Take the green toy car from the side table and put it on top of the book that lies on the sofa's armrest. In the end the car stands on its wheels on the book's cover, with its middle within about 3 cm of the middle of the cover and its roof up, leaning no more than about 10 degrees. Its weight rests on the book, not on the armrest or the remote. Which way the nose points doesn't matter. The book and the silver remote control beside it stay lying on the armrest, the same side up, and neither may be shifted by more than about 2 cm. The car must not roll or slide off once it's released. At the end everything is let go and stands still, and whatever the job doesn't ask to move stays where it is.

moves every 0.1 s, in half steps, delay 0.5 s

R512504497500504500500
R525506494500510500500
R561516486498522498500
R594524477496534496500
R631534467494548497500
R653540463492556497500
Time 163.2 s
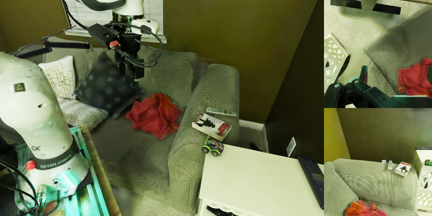C535 R469575389486599504440488579088e382483318

R665548462490560499500
R671554461490560499500
R671560463490560499500
R671564463490562499500
R667570464490562501500
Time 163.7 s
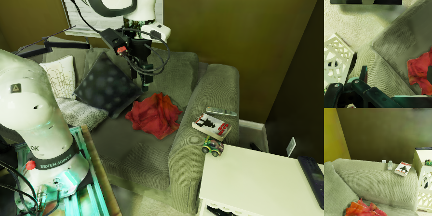C535 R481578386490599507454489588088e388480323

R667574464490562499500
R663582464490562499500
R659590465490562499500
R650602467490560499500
R642612470490560499500
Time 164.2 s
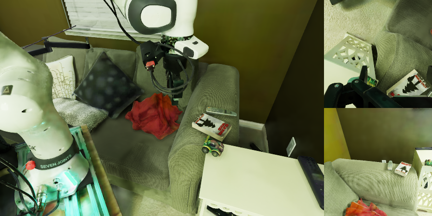C535 R513589378495600507493493600088e413473338

R618616475492554499500
R596618479492550499500
R569604485494536499500
R547590491496526498500
R532564495498516498500
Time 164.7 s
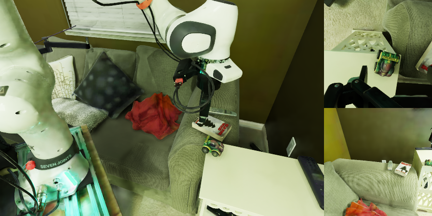C535 R537602373499600504528496596088e438475347

R520542496498510500500
R514522497500506500500
R510508497
R508502497
R506500497
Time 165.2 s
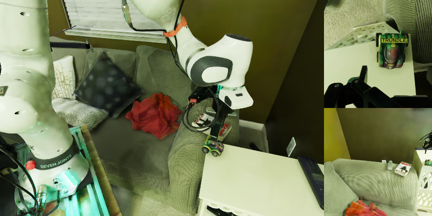C535 R551622370500600501550499587088e458484352

R504502498
R504502498
R504502498
hold
hold
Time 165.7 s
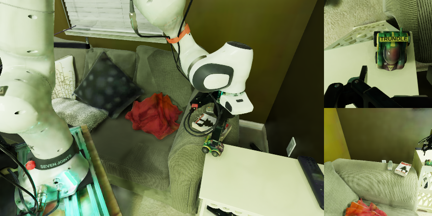C535 R552626369500600500551500586088e461486354

hold
hold
hold
hold
hold
hold
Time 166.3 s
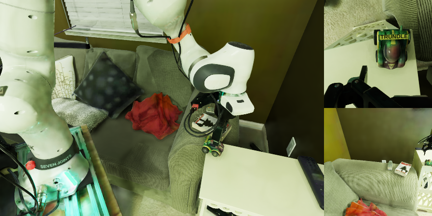C535 R553626369500600501553499585088e461486353

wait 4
R490500503
R483500508
R471516511500498500500
R461530514500496500500
R465548509
R472560505498496500500
R482560502
R490554499
R492540501
R494526501
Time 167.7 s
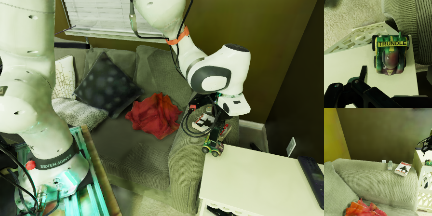C535 R551628371500600501552499585088e462487354

R496512502
R498504502
R498500502500498500460
R498498502500498500460
R498498502500498500460
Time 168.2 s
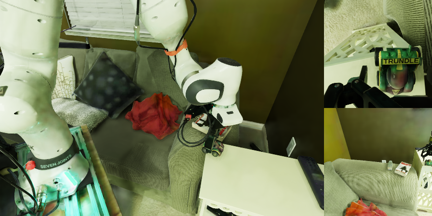C535 R548639371500600500552500586088e466490355

R498498502500498500460
R498498502500496500460
R498498502500496500460
R498498500500498500460
hold
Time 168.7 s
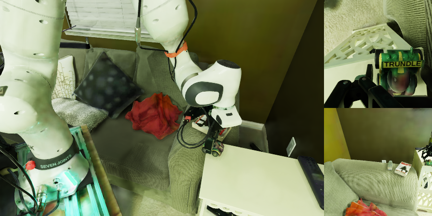C535 R548639371500600500552500586069e467491356

hold
R500498496
hold
hold
hold
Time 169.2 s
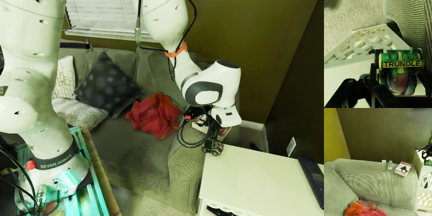C535 R548639372500600501551499586065e467491356

hold
hold
R498488500
R498476502
R502446516
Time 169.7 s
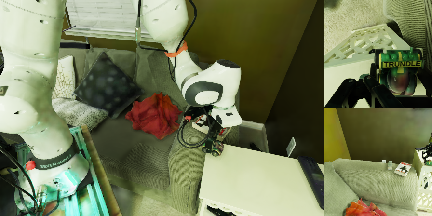C535 R548639371500600501551499586065e467491356

R503420530500500500490
R508406564500500500490
R515402589
R519424613500504500490
R524448626
R529482632498506500490
R533508631498506500490
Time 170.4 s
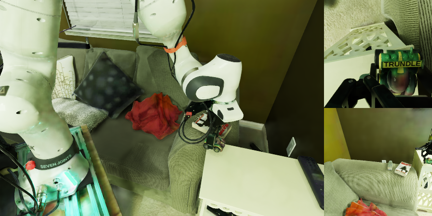C535 R550634374502600501550498587065e464489356

R538542625498506500490
R542566619496506502490
R539584597496506502490
R538594579496506500490
R531592551496506500490
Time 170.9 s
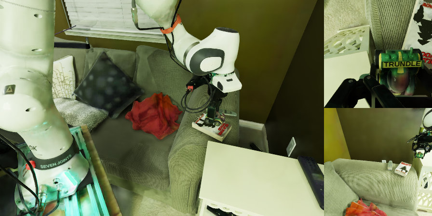C535 R553620397504600504548494587065e460487361

R529584533498506498490
R524564520498506498490
R519548512498506498490
R515528509498506500490
R513516507498506498490
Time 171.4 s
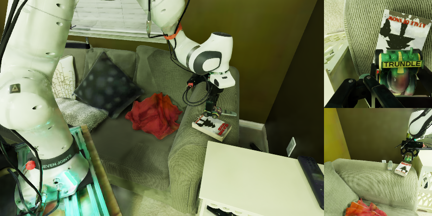C535 R557632418504600505548494588065e468497371

R511510507500506498490
R509508505500506500490
R507508505498506500490
R506510503498506500490
R504510502
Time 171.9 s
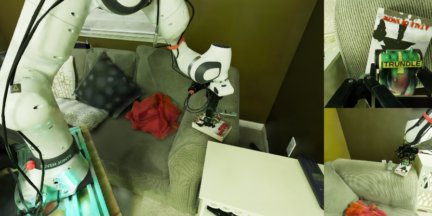C535 R559640420504600504548494588065e472503374

R504508500
R502504500
R502500498
hold
hold
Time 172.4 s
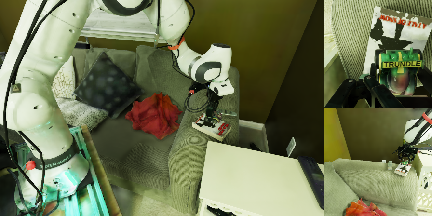C535 R560640421505600504549494587065e472504375

R498498498
R496498498
R496498498
R496498498
hold
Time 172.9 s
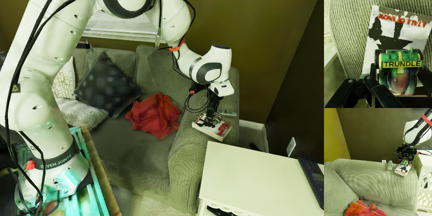C535 R561641421505600503550494586065e473505375

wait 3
R498504500
R498512502
R498524502502500500490
R500536504
R502542504
R507544505
R511540507
R513534509506502495490
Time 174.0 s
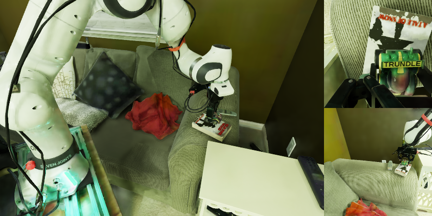C535 R560641421505600503550495586065e474505375

R515526509506502495490
R513520509506502495490
R513514509506502495490
R511512509506502495490
R511510509506502495490
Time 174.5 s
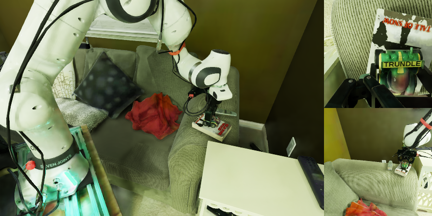C535 R559647420503600502550497586065e475508375

R511510509504502496490
R509510507
R505508506
R502508504
R502508502
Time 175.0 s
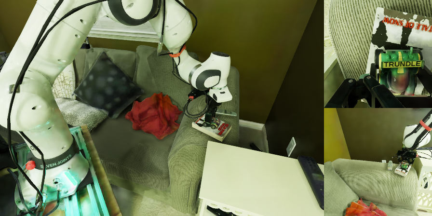C535 R559648420503600503551496586065e476509376

R500508502
R500508500
R500504500500498500524
R500500500500498500524
R500498500500498500524
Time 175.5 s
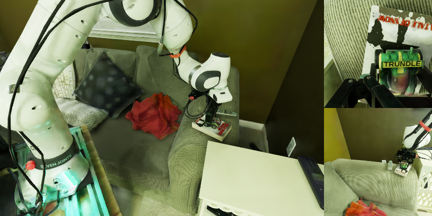C535 R560649421505600504551494585065e476510376

R498494500500498500515
R498480498500498500506
R496466498
R494432497
R489398493
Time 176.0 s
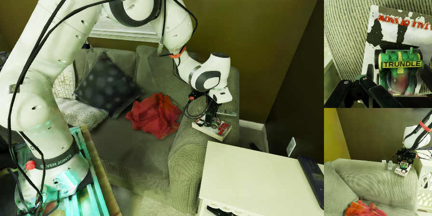C535 R561649421505600505552494585078e476510376

R483368490
R472348483497498506500
R466358477497498506500
R461376474497498506500
R461410472495498507500
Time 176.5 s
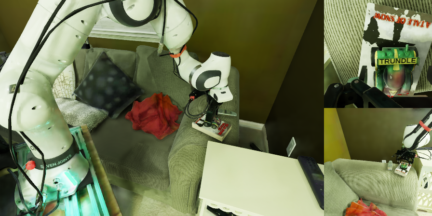C535 R562647422507600505552492585088e476509375

R461438472495498507500
R463464475495498507500
R468478477494498505500
R470484479494498505500
R470484479494498505500
